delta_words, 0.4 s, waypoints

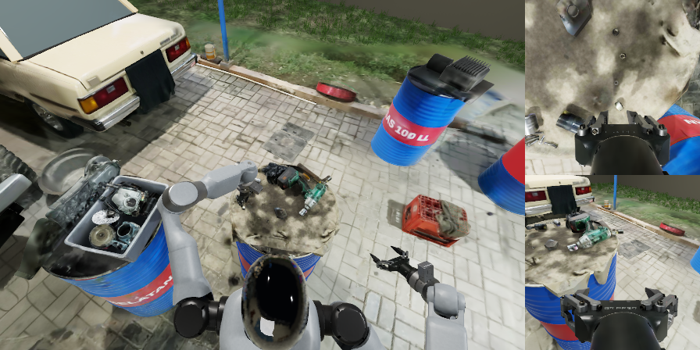R 521 1015 388, -24 57 78, 95 -3 31, 102. L -88 1125 679, -7 100 5, -54 0 -84, 35. Camera 1173, 1 79 62, 100 -1 0

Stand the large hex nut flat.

L left 2 down 8 near 3 tipaway 12 cw 21 tipleft 7 open 1
